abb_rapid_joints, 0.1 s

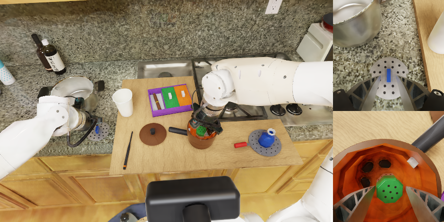R joints 49 -64 -55 -102 44 5 51, 438 -115 69, 13 9 -99, 79 59 16, 50. L joints -29 -11 31 -113 -130 43 45, 491 333 71, 55 0 -83, 0 -100 0, 26. Camera -21 27 722, 65 -1 -76, -4 -100 -3
T_ROB_R: MoveAbsJ [49.2,-63.6,-55.4,-102.1,44.2,4.7,50.8], vmax, fine, tool0;
T_ROB_R: g_MoveTo 50.3;
T_ROB_L: MoveAbsJ [-29.1,-10.7,31.1,-113.2,-129.9,42.6,45.3], vmax, fine, tool0;
T_ROB_L: g_MoveTo 25.8;

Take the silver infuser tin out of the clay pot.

T_ROB_R: MoveAbsJ [48.3,-63.9,-55.6,-102.1,43.9,5.0,49.9], vmax, fine, tool0;
T_ROB_R: g_MoveTo 50.6;
